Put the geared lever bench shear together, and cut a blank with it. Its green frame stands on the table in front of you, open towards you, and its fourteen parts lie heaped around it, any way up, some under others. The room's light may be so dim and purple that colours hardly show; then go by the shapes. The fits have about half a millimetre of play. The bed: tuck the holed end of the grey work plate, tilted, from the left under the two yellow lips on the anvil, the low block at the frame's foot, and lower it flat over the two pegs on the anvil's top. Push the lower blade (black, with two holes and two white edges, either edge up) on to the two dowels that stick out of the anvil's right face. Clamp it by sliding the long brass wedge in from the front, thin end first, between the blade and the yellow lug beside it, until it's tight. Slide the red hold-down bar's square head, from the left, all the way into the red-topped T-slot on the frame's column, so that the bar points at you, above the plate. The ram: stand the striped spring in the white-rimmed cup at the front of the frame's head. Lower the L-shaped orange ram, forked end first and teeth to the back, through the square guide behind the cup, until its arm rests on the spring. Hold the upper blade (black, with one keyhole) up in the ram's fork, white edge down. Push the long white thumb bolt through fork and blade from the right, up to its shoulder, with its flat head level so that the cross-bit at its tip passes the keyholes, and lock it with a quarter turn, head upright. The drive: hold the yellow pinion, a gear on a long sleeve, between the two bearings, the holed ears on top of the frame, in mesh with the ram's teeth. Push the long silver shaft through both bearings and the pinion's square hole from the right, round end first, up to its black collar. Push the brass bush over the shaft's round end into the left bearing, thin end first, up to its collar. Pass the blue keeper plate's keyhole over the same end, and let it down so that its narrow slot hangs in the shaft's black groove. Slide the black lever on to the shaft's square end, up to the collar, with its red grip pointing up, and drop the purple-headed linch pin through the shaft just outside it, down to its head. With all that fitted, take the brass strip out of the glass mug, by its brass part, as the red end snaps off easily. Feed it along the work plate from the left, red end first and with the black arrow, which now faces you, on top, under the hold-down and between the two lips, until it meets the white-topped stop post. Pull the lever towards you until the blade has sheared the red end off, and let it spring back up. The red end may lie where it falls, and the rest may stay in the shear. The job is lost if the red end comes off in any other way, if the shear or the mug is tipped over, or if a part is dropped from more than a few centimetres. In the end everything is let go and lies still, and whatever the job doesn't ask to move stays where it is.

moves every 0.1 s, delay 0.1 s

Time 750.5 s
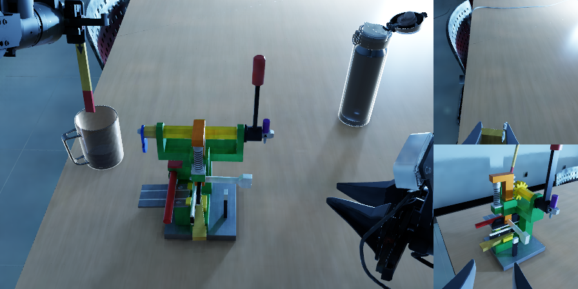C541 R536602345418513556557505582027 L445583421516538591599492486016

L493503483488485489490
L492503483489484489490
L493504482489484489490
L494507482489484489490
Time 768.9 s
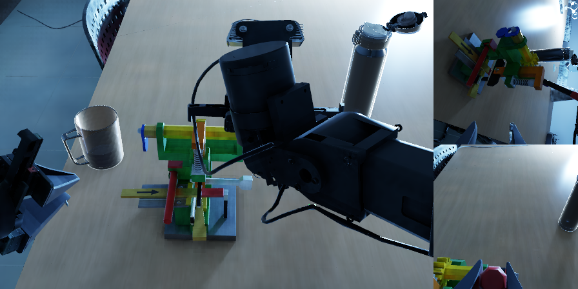C541 R516585371503527596600501496016 L460596341545547576549416522025

R498509483516500498490
R499511484516500498490
R499511487514500499490
R499510489512500499490
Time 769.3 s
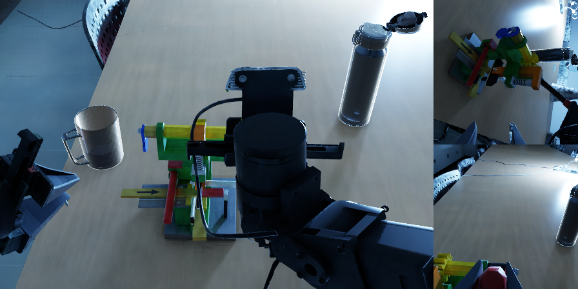C541 R516588366503510599600501496016 L460596341545547576549416522025

R499510491510501499490
R499510492509501499490
R499507495505500499490
R499508495504500499490
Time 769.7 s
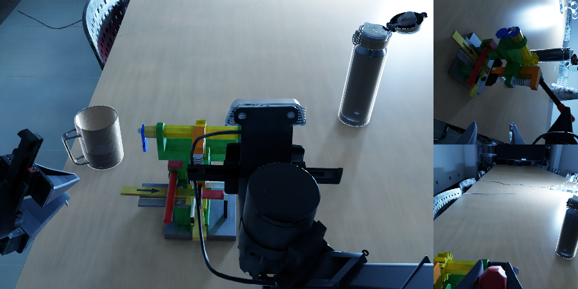C541 R516590363503495600600501497016 L460596341545547576549416522025

R499509495505500499490
R499510494505501499490
R499510494505501499490
R499511494505500499490
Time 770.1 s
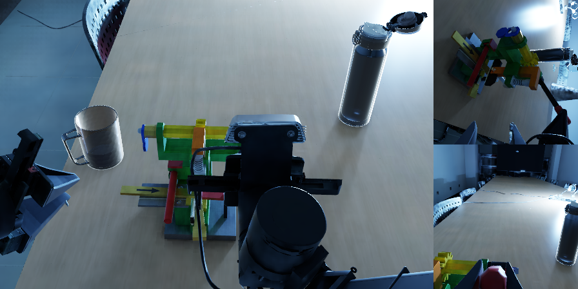C541 R516592361504487599600501496016 L460596341545547576549416522025

R499510495504500499490
R499508497
R499506498
R499506498
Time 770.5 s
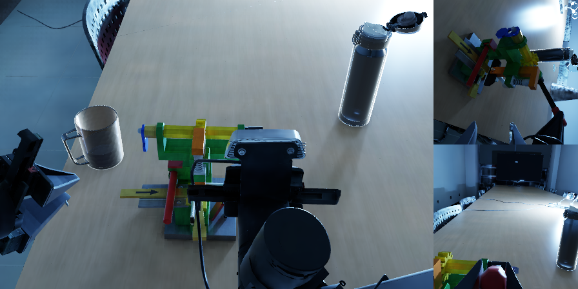C541 R516593360503483598600501497016 L460596341545547576549416522025

R499506498
R498506498
R499506499
R499506499
R499506499
R499505499
R499505499
R499505499
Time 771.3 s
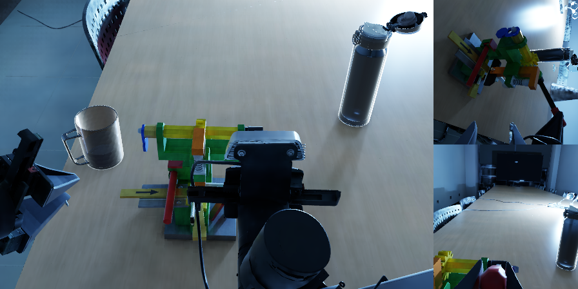C541 R516593360504483598600501497016 L460596341545547576550416522025

R499500503494500499490
R499495506489500499490
R499491510485500499490
R500489512483500500490
R500488514483499500490
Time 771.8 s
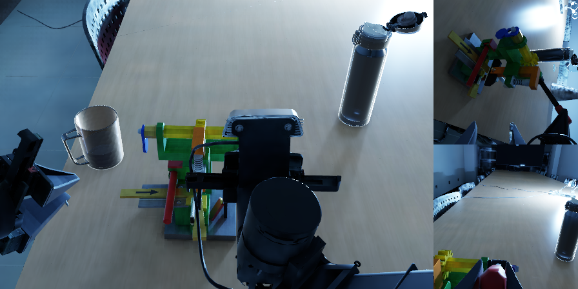C541 R515590363504499600600500496016 L460596341545547576550416522025

R501488515483499500490
R501488515483499501490
R501488516483499502490
R502489517484499503490
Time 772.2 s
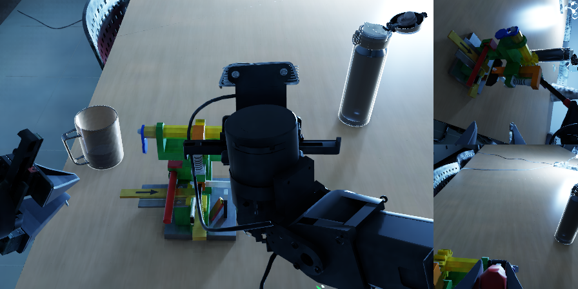C541 R515586368503521598600497497016 L460596341545547576550416522025

R502490518484500503490
R501490519485500503490
R502492520485500503490
R502493520484500503490
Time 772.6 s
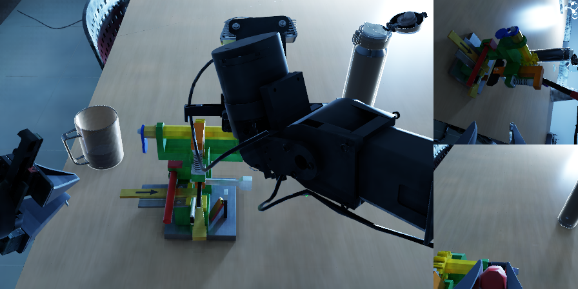C541 R515584373503539592600498497016 L460596341545547576550416522025

R502494520484501503490
R502496517486501502490
R502497515488500502490
R502498510494500502490
